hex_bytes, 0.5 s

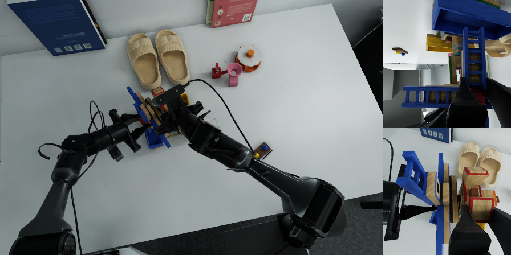R -58 708 268, -39 73 57, 84 1 55, 31. L -144 774 253, 69 50 52, -58 -5 81, 31. Camera 930, 0 96 29, 100 0 0

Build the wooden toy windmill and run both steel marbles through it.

8027E47FE808804804D307F081F81185F7ED84CD45
